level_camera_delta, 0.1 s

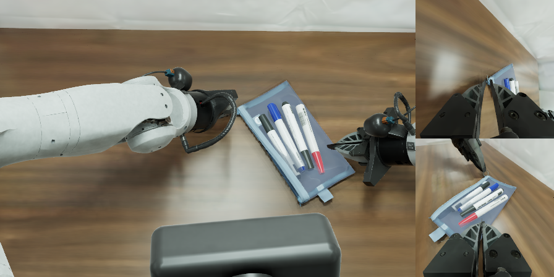R 233 934 402, -66 70 28, 39 0 92, 0. L 39 939 482, 54 74 40, 77 -63 12, 13. Camera 966, 0 91 41, 100 0 0

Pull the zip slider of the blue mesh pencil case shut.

R500500500 L503501499500500500499
